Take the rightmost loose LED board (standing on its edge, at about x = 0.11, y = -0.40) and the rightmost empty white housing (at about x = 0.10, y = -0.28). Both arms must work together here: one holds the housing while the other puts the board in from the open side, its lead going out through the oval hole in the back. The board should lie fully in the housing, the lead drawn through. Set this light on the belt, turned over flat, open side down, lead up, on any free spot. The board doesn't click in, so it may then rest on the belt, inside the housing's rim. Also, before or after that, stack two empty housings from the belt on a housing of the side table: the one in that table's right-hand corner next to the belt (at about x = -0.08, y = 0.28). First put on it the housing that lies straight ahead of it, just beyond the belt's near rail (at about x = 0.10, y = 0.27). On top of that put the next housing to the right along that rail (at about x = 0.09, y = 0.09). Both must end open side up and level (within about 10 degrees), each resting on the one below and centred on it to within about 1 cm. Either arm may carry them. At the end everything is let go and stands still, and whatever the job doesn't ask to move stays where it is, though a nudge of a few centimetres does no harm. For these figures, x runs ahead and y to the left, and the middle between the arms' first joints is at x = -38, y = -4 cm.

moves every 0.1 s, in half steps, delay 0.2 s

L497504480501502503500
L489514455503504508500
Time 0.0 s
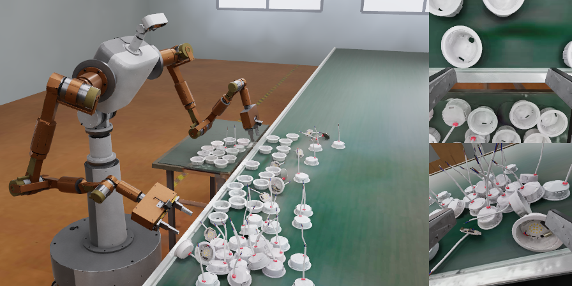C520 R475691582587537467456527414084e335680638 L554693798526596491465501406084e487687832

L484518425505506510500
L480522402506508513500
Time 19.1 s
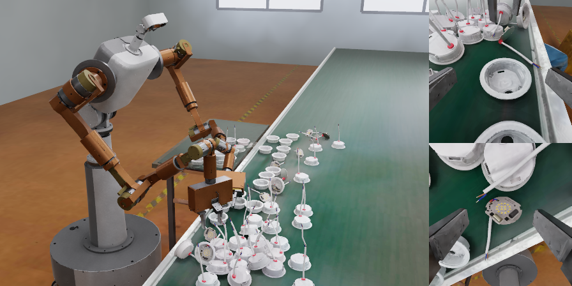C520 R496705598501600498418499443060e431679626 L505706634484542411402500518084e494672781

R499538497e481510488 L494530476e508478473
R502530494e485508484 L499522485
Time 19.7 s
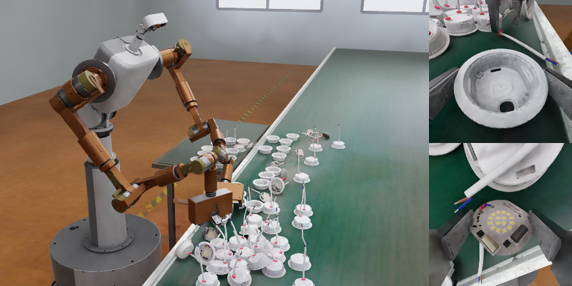C520 R496713598500600499418499443048e428681625 L503712628484542410402501518071e494669774

hold
hold
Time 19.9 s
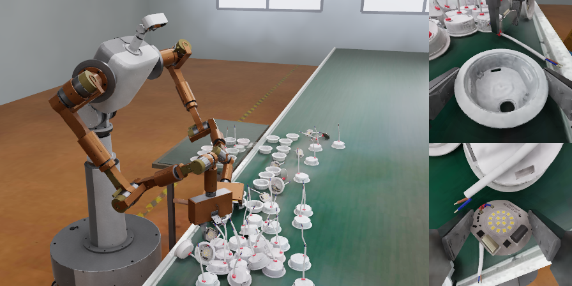C520 R496713597499600499418499443048e428681625 L503712628484542410402501518071e494669774

R499476504 L500474500
R495450509 L500448500
R497430514497492486500 L504452501501502496500
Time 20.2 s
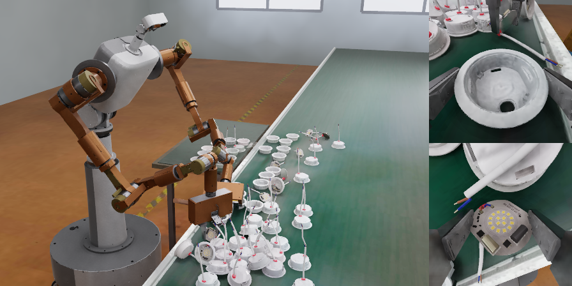C520 R495713598499600499417499444048e428680625 L503711628484542410402500518071e494669775

R502420518496484473500 L506466502500502494500e527490508
R505430519495474457500 L506476502501502492500e527490508
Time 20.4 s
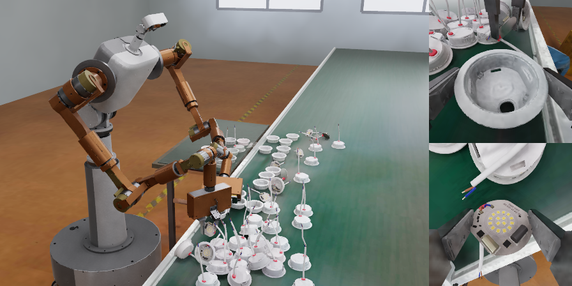C520 R495706599501600499418501443048e429680625 L502705628484541410402501518071e496668775

R509444523494464442500e418536501 L505484504501502492500
R508450524494462438500e397540499 L505486504501500492500
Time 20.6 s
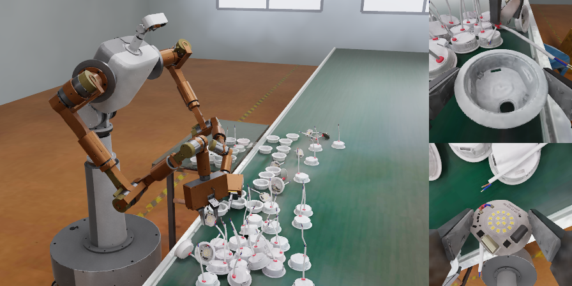C520 R496698601515599498424510436048e426681625 L503702628484542411402503519071e498667776

R507448522493464440500 L505488504501500492500
R506446524493464440500 L505486504501502492500e518492505
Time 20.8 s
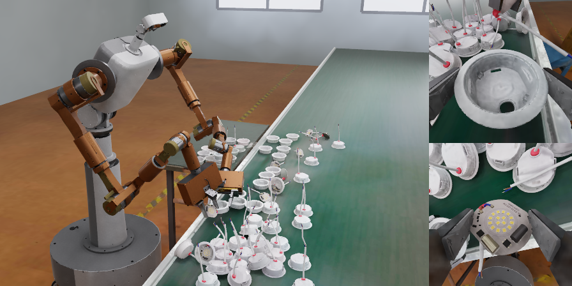C520 R497691604537593500438525425048e417685626 L503700628485543411402506519071e500667777

R505450526493464440500 L505488504503502493500e522490504
R505450526495464440500 L507488503502500490500
